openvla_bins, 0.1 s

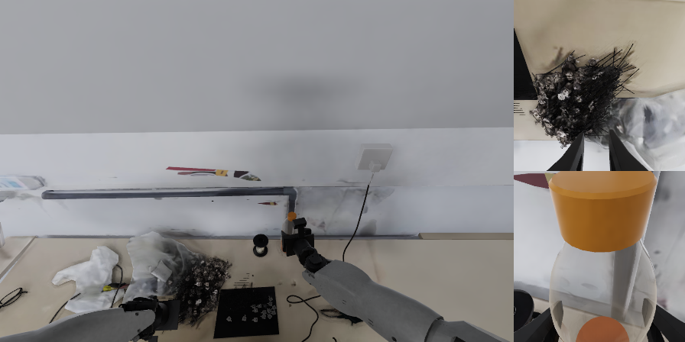R 128 228 954, -24 -33 91, 97 -17 20, 63. L -250 405 714, -2 47 88, -100 3 -4, 20. Base. Camera 926, -1 -75 -66

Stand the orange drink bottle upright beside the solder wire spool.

128 128 128 129 128 127 254 128 128 128 128 128 128 56 128 128 128
